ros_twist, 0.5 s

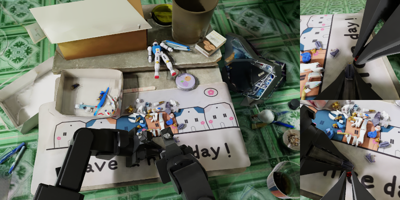R 470 9 44, 58 25 -78, 40 -92 1, 9. L 487 34 15, 4 -87 -48, -100 -4 0, 16. Camera 250 55 787, 47 0 -88, 0 -100 0

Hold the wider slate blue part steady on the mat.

right_twist: {linear: {x: -0.001, y: 0.004, z: -0.020}, angular: {x: 0.00, y: 0.00, z: 0.00}}
right_gripper: {position: 0.002}
left_twist: {linear: {x: 0.001, y: -0.001, z: 0.000}, angular: {x: 0.00, y: 0.00, z: 0.00}}
left_gripper: {position: 0.012}
